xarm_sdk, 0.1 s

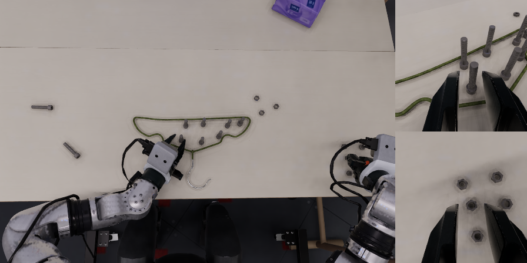R 325 -364 44, 58 -3 -82, -7 -100 -1, 25. L 301 60 43, 88 -33 -35, -36 -93 -1, 22. Camera 151 24 719, 26 -1 -97, 15 -99 5
right.set_servo_cartesian([325.2, -364.4, 44.3, -179.4, -35.2, -4.5])
right.set_gripper_position(254)
left.set_servo_cartesian([301.2, 60.2, 42.6, -177.7, -69.4, -22.9])
left.set_gripper_position(224)

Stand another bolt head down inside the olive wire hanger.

right.set_servo_cartesian([325.3, -364.1, 44.3, -179.3, -35.2, -4.5])
right.set_gripper_position(258)
left.set_servo_cartesian([301.4, 64.3, 72.4, -181.8, -69.8, -16.9])
